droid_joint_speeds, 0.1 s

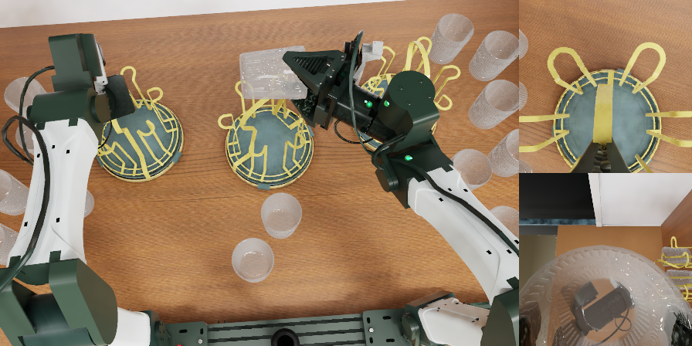R joints 16 81 51 30 -39 91, 376 -26 334, 58 82 -1, -1 0 -100, 76. L joints 4 94 82 -43 -7 -10, 425 297 213, 55 16 -82, 27 -96 0, 5. Camera 15 32 903, 34 0 -94, -6 -100 -2

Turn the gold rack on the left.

[0.00, 0.00, 0.00, 0.00, 0.00, 0.00, 0.62, -0.18, 0.15, 0.21, -0.25, -0.43, -0.72, 1.00]
